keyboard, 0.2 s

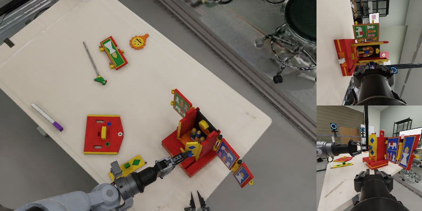R 120 1291 278, -18 21 96, 98 1 19, 20. L 93 1204 386, 87 -1 49, 0 -100 -1, 17. Camera 1335, 0 91 42, 100 0 0

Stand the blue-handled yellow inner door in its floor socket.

R> x1 L> d4 f1 w5 x15
